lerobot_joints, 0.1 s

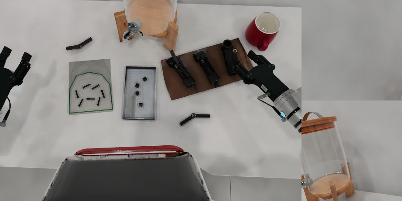R joints -8 121 -59 -70 96 66 -91, 408 -264 162, 84 46 -28, 42 -89 -19, 49. L joints -6 -120 33 32 -107 -86 118, 406 313 204, 93 -36 11, -38 -89 26, 62. Camera 105 -15 796, 29 0 -96, -1 -100 0
{"right_j1.pos": -7.7, "right_j2.pos": 121.4, "right_j3.pos": -58.9, "right_j4.pos": -69.7, "right_j5.pos": 96.2, "right_j6.pos": 66.1, "right_j7.pos": -91.4, "right_grip.pos": 78, "left_j1.pos": -6.2, "left_j2.pos": -120.3, "left_j3.pos": 33.4, "left_j4.pos": 32.5, "left_j5.pos": -107.3, "left_j6.pos": -86.5, "left_j7.pos": 117.7, "left_grip.pos": 100}

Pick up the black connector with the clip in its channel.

{"right_j1.pos": -11.0, "right_j2.pos": 121.5, "right_j3.pos": -67.3, "right_j4.pos": -71.0, "right_j5.pos": 96.5, "right_j6.pos": 61.5, "right_j7.pos": -94.7, "right_grip.pos": 78, "left_j1.pos": -6.2, "left_j2.pos": -120.3, "left_j3.pos": 33.4, "left_j4.pos": 32.5, "left_j5.pos": -107.3, "left_j6.pos": -86.5, "left_j7.pos": 117.7, "left_grip.pos": 100}
